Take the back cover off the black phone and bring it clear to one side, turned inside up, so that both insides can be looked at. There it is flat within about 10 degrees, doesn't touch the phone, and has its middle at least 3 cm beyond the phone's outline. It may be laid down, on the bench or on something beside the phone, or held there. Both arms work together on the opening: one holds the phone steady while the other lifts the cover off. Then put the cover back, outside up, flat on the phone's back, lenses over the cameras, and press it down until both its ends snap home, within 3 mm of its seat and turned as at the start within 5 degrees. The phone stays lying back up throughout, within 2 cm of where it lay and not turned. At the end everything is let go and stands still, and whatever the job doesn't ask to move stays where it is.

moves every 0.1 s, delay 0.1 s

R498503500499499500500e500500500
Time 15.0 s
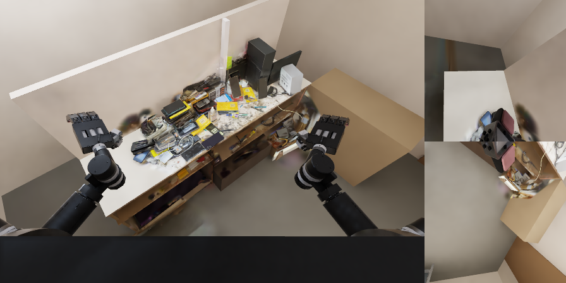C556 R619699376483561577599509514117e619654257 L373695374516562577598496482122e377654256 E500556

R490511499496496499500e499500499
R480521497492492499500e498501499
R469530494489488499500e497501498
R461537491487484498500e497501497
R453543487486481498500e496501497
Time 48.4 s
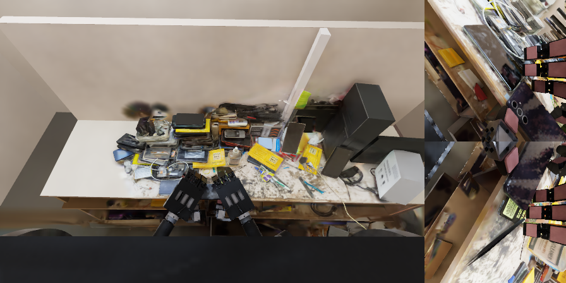C556 R509732327413542525531506595060e583653242 L479730327576560522524505403062e410656227 E500556

R500501500 L500499500
R500501500 L500498500
R500502500 L500498500500500501500
L500498500
L500498500500500501500
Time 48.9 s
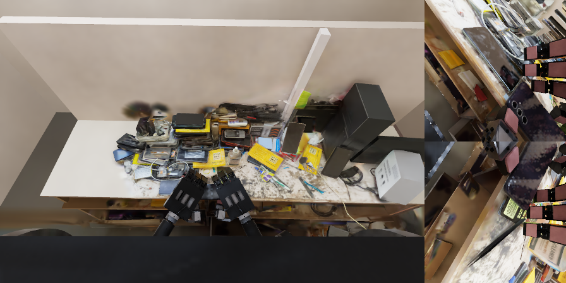C556 R509732327413542525531506595060e582652243 L479729327575562522524506403062e409656226 E500556

L500498500
L500498500
L500498500500500501500
hold
hold
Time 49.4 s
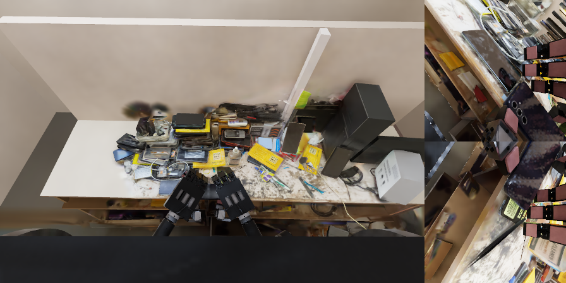C556 R509732327413542525531506595060e582652243 L479728327574563523524506403062e408656225 E500556

hold
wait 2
L500498500500500501500
L500496500500500502500
L500495500500500502500
L501496500500500502500
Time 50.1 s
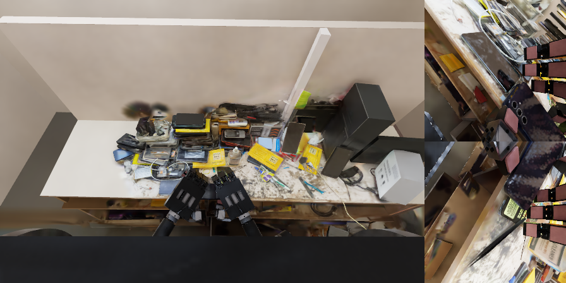C556 R509732327413542525531506595060e582652243 L479727327573564522524507403062e408656224 E500556

L501496500
L500495500500500502500
L500494500500500503500
L501493500500500503500
L497492500
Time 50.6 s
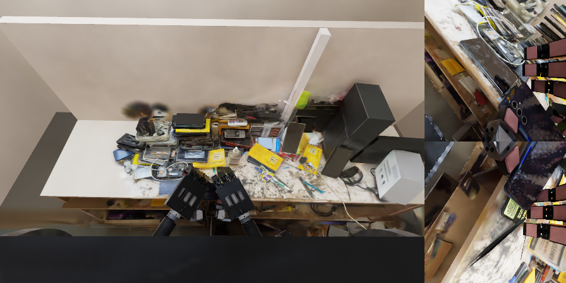C556 R509732327413542525531506595060e582652243 L479724327570568522523508403062e406656220 E500556

L492492500e485503495
L487491499e480503494
L485490499
L488495500
L494498500
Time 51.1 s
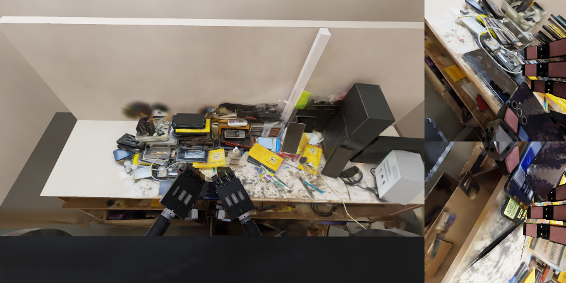C556 R509732327413542525531506595060e582652243 L474719327570568522523508403062e401656217 E500556

L498499500
L498500500
L498500500
L498499500
L498499500
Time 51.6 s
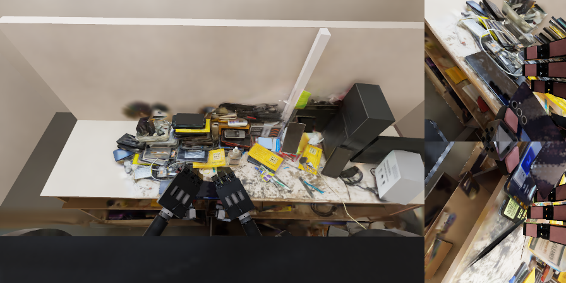C556 R509732327413542525531506595060e582652243 L472719327570568522523508403062e399656217 E500556

L497500500
L497500500
L498500500
L498500500
L498499500
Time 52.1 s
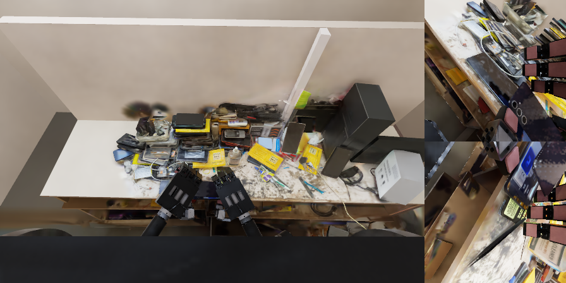C556 R509732327413542525531506595060e582652243 L471718327570568522523508403062e398656216 E500556

hold
hold
hold
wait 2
R500500500499500500526 L497500500
R500500500499500500526 L495500500
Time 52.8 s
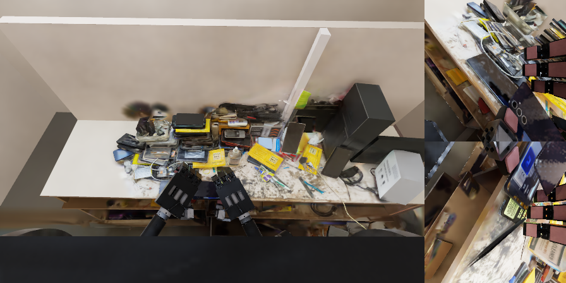C556 R509732327413542525531507595077e582652243 L470718327570568522523508403062e397656216 E500556

R500499499500500500508 L491499500
R499498499 L488498500
R502493498 L486498499
R505488499 L486497499
R517484496 L489492500496500492500
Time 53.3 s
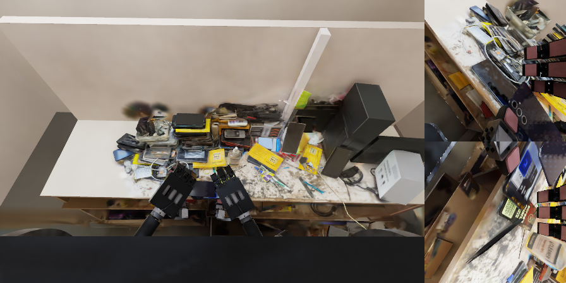C556 R510730327413542525531507595085e587654238 L465717327570568522523508403062e392656214 E500556

R527482493 L493488500491500484500
R535484487 L494487500490500482500
R538486482 L495486500490500482500
R532491481 L495484500489500480500
R525495482 L496483500488500478500
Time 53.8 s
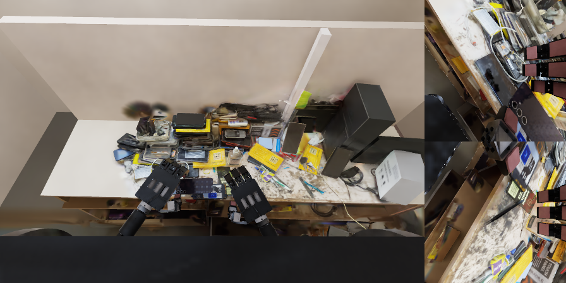C556 R525722321413542525531507595085e606657222 L462710326588546512522483404062e382656214 E500556

R515497488 L496482501487500477500
R509499494 L496481501486499475500
R504499498 L495480501485499473500
L495479500484500471500e470497517
R499498499 L496479500483500469500e470496520
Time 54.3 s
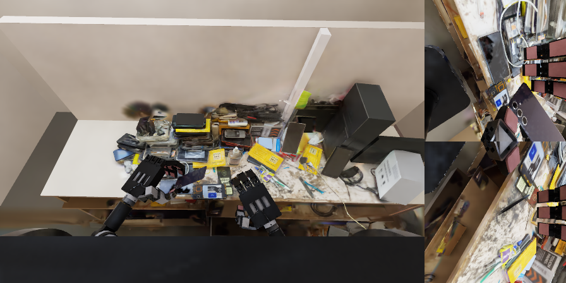C556 R531722318413542525531507595085e612657217 L461700326600499506505450414062e370655218 E500556

R499498499 L496479501482500468500
R500498499 L496480501481499468500
L497481500480499467500
L498483499480500466500
L498484500481500466500
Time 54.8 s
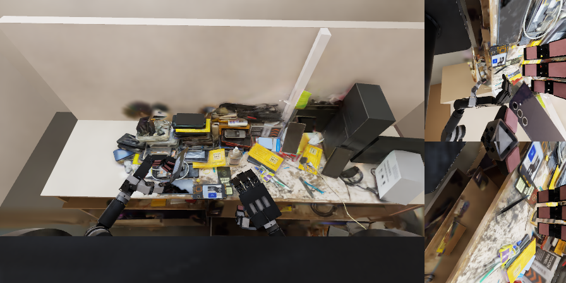C556 R531721317413542525531507595085e612656216 L459688325579442519465431437062e359654227 E500556

L498486500481499467500
L499488499481500468500
L500490499482500470500
L501491499483500471500e517506496
L501493498484500472500e519506492
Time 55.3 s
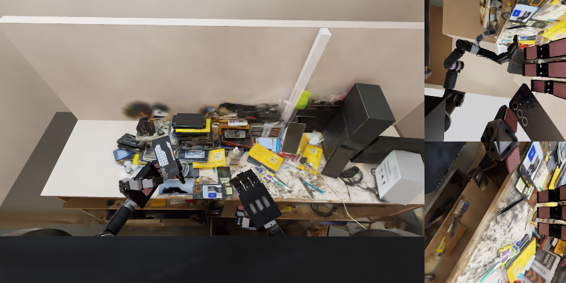C556 R531721317413542525531507595085e612656216 L458680325532417546425448459062e360654234 E500556

L502496498485500475500
L502497499486500477500
L501497499487500478500
L502498498488500480500e515504490
L502499499489500482500e516504487
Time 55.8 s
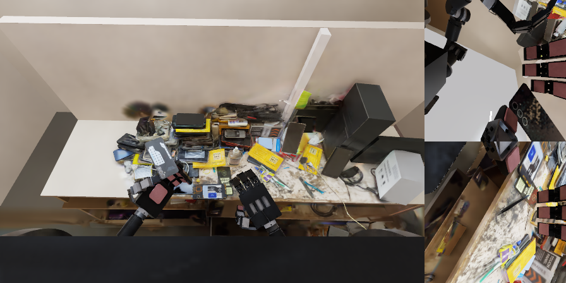C556 R531721317413542525531507595085e612656216 L458677325491429570406482470062e367656232 E500556

L501500498489500483500
L501499499490500483500
L501500499494500490500
L502500499e505501494
Le504501494
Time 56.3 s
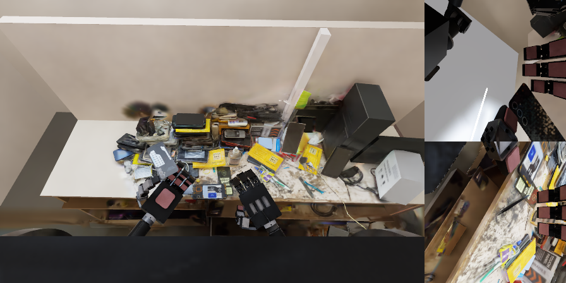C556 R531721317413542525531507595085e612656216 L458677324477443579404499471062e372657230 E500556

hold
hold
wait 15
L500501500504500507500
L500501501508500514500
L499502501509500517500
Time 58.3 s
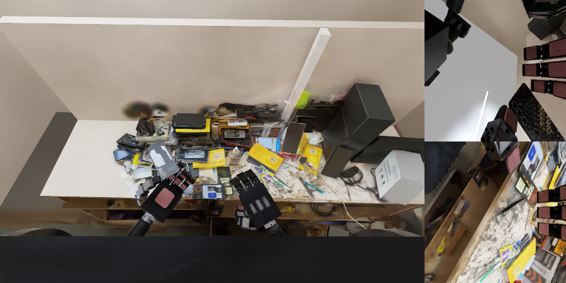C556 R531721317413542525531507595085e612656216 L459677324483436575405491471062e372657227 E500556

L499502501509500517500e502500486
L499503501510500518500e504500486
L500504501511499519500
L500505501512499521500
L501506501512500522500
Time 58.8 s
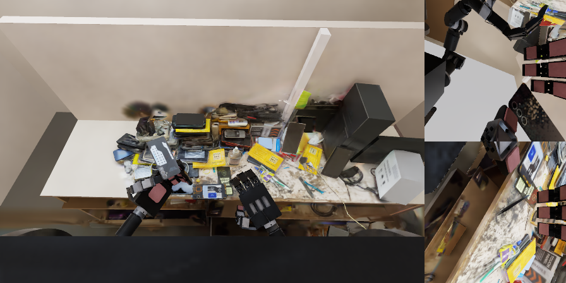C556 R531721317413542525531507595085e612656216 L459678324508422562412465467062e372657223 E500556

L501507501513500524500
L501509501514499526500
L502511502515499527500
L504513502516500528500
L505515501517500529500
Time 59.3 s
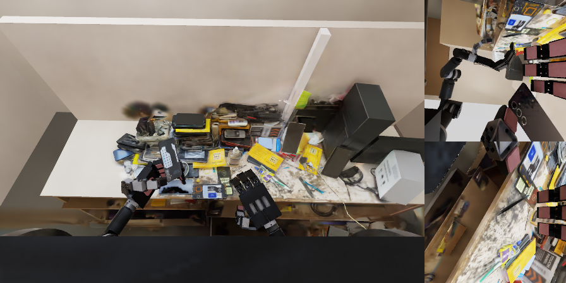C556 R531721317413542525531507595085e612656216 L461684325553424537442436451062e374656219 E500556

L505516501517500530500
L506518501517500531500
L508520501517500531500
L509521501517500531500e512501496
L509522501518500531500e513501496
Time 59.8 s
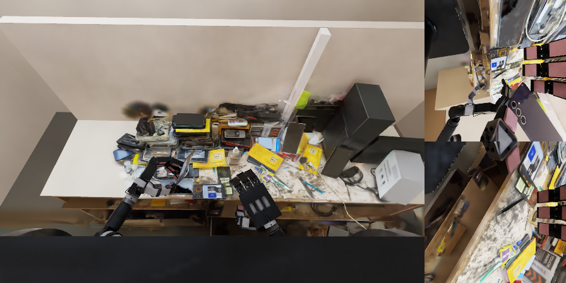C556 R531721317413542525531507595085e612656216 L464694326588456518480432430062e380656216 E500556

L510521501517500529500
L511523500516500528500
L511523500515500527500
L511522500514500526500
L511521500513500524500e515501503
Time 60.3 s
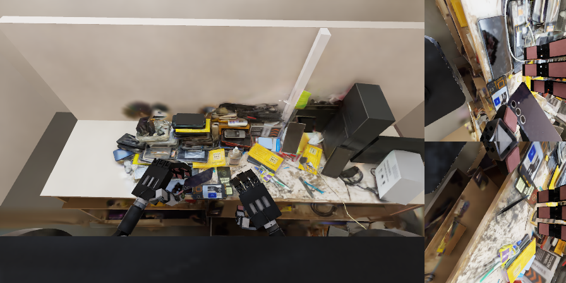C556 R531721317413542525531507595085e612656216 L469707326599507511513456411062e390656214 E500556

L511520500512500523500e512501507
L512518500511501520500
L511518500511501519500
L510517501510500518500
L511515500509500517500
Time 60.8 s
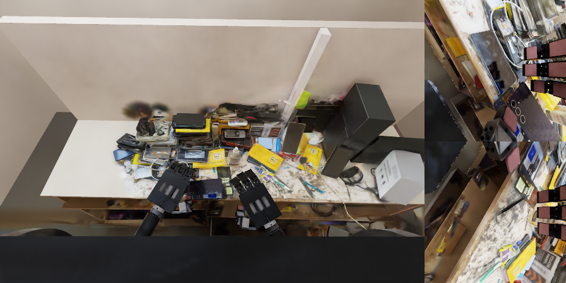C556 R531721317413542525531507595085e612656216 L474718326588544517526486404062e399656216 E500556

L511515500509501516500e514500513
L511515501509501515500e513501517
L507507502505500508500
L504501500
hold
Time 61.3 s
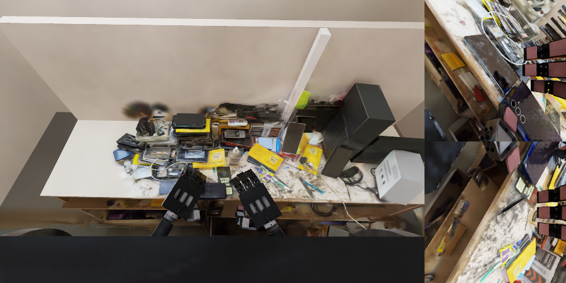C556 R531721317413542525531507595085e612656216 L478724327576561524527505404062e407655221 E500556

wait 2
L500503500
L501506500499500498500
L502507501
L502508501500500498500
L502506501
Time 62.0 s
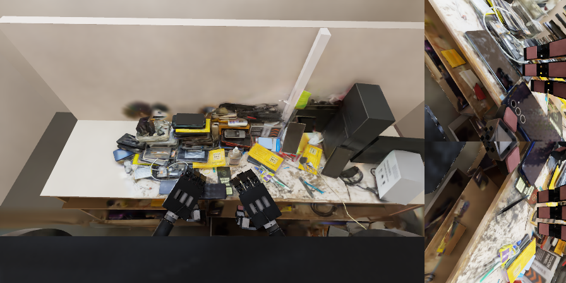C556 R531721317413542525531507595085e612656216 L479727326578558523527503404062e409655223 E500556

L501503501
L500503500
L500504500
L500502500
hold
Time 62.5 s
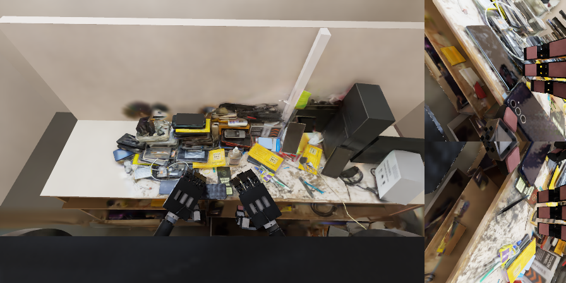C556 R531721317413542525531507595085e612656216 L479729326578558523527503404062e410655225 E500556

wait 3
R494500500500501502475 L500500501
R488499500500501504475 L500500502500501500500
R478497500500500507500
R471497500499500509500
R470499501499501509500
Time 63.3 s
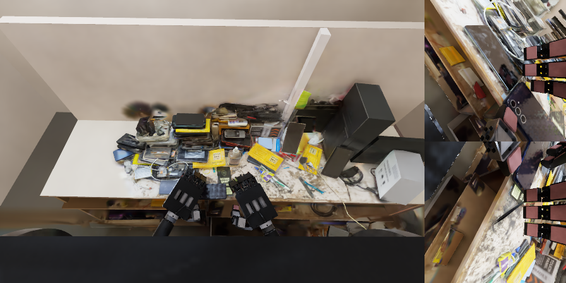C556 R524720317410535526531510595060e607657219 L479729327578558523526503404062e410655226 E500556

R471500502500501508500
R475505503500500504500
R480509505
R486508505
R489505503
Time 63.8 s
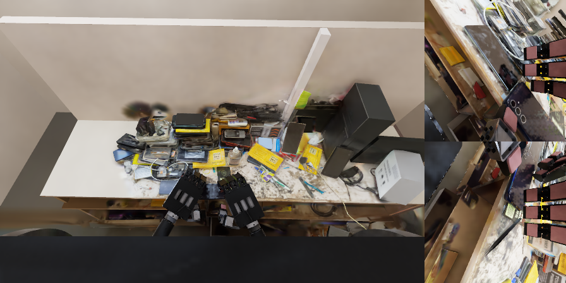C556 R512723319407528526531513594059e593656227 L479728327578558523526503404062e410655226 E500556

R494505502
R498505501
R500505500
R500505500
R500504500 L500501500500500500517
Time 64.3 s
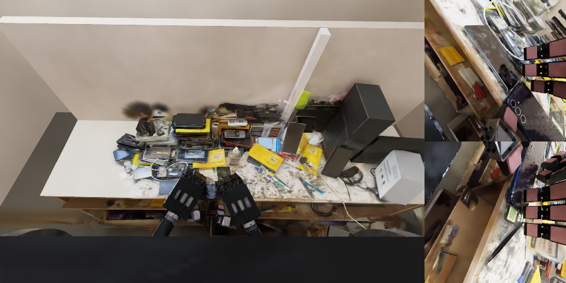C556 R510726319407527526530513594059e589655232 L479728327578558523526503404062e410655226 E500556

R499503500 L500501500500500500517
R499502500 L501500500500500500505
hold
R500502500
R500504500
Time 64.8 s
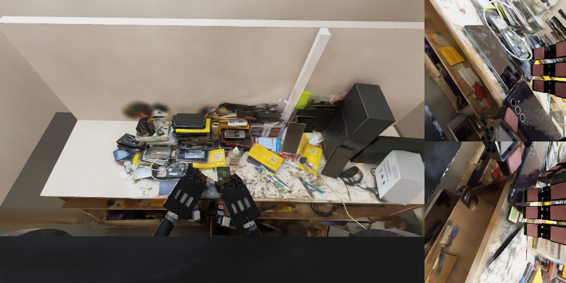C556 R510727319407527526530513594060e587654234 L479729327578558523526503403078e410655226 E500556

R500504500
R500504500
R500505500
R499505500
R499502500
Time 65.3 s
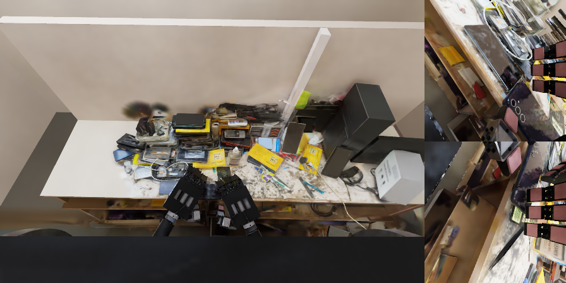C556 R510729319407527526530513594060e584653237 L479729327578558523526503403079e410655226 E500556

hold
hold
hold
hold
R500502500
R500503500
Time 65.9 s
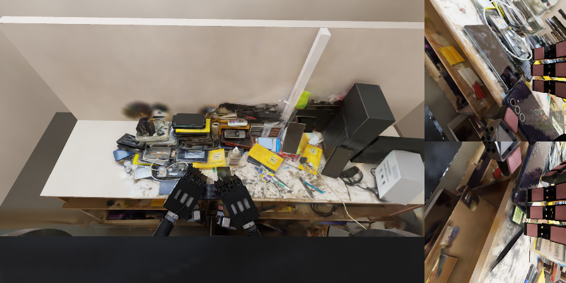C556 R510729319407527526530513594060e583653239 L479729327578558523526503403079e410655226 E500556

R500503500
R500502500
hold
hold
hold
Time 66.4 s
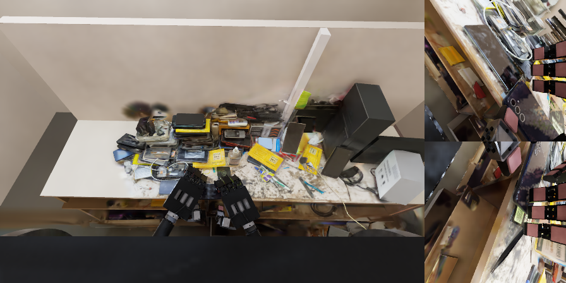C556 R510730319407527526530513594060e580652241 L479729327578558523526503403079e410655226 E500556

hold
R500494500 L499497499
R500488500 L499494498
R502486499 L499492497
R501486499 L500490497
